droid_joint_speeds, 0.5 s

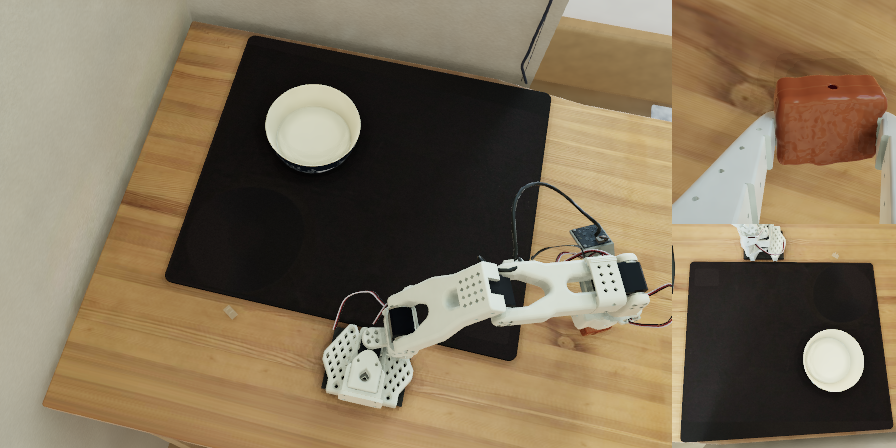R joints 71 39 -37 85 10, 90 -259 40, 1 -7 -100, 44 -90 7, 29. Camera -197 1 853, 38 8 -92, 22 -98 0

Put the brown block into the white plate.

[0.00, 0.01, -0.04, 0.02, 0.00, 0.84]
